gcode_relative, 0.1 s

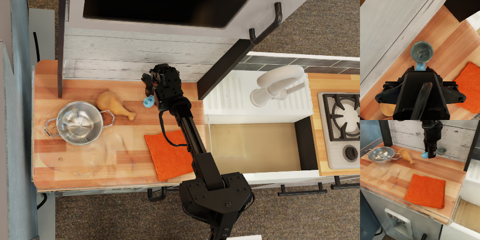R 422 48 179, 9 -10 -99, -71 -71 1, 20. Camera 141 256 1025, 25 -29 -93, -3 -96 29

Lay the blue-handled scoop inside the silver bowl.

G91 G1 X0.7 Y-0.4 Z4.6 A0.1 B-0.3 C0.0 S0.0
